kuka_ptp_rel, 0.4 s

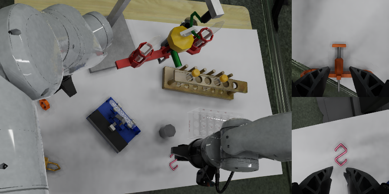R joints 4 -42 -72 -119 -34 8 30, 199 -256 55, 0 0 -100, 20 98 0, 24. L joints 4 -87 56 -64 -109 48 0, 407 106 45, -5 19 -98, -84 -54 -6, 33. Camera 149 203 924, 22 -38 -90, -10 -93 37

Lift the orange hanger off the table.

R: GRIP(24.1)
L: PTP_REL {A1 2.08, A2 -1.67, A3 2.69, A4 3.10, A5 -0.21, A6 -1.96, A7 -1.63}
L: GRIP(34.4)
